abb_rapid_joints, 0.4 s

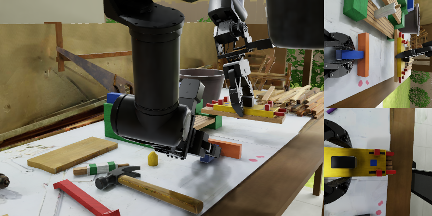R joints -106 -18 146 -121 1 -2 40, 190 -95 71, -26 -2 -97, -5 100 0, 70. L joints -35 67 -106 -85 26 -41 -15, 183 151 19, 7 -88 -46, -100 -7 -1, 24. Camera -233 945 351, 56 -79 -23, -81 -58 0
T_ROB_R: MoveAbsJ [-105.6,-17.8,145.8,-121.3,1.3,-1.6,39.6], vmax, fine, tool0;
T_ROB_R: g_MoveTo 70.1;
T_ROB_L: MoveAbsJ [-34.9,66.9,-105.6,-85.4,26.0,-40.9,-15.3], vmax, fine, tool0;
T_ROB_L: g_MoveTo 24.0;

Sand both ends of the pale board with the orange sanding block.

T_ROB_R: MoveAbsJ [-105.3,-13.9,144.5,-116.7,11.3,-14.4,41.7], vmax, fine, tool0;
T_ROB_R: g_MoveTo 54.7;
T_ROB_L: g_MoveTo 8.2;
